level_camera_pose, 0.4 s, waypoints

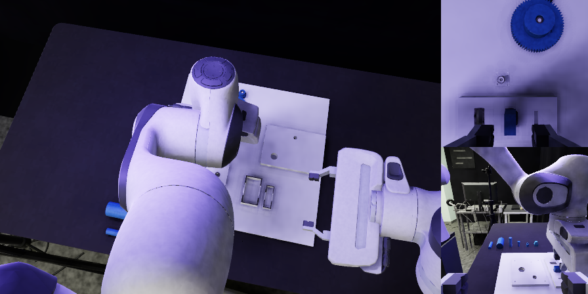R 164 596 110, -93 31 20, 21 0 98, 77. L -11 748 294, 0 100 1, 98 0 -21, 31. Camera 807, 0 94 33, 100 0 0
R541649278407531520521500598077 L497687324500600501598500479031

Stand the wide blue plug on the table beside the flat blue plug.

R541649278407531520521500598078 L497691323500600500598500480035
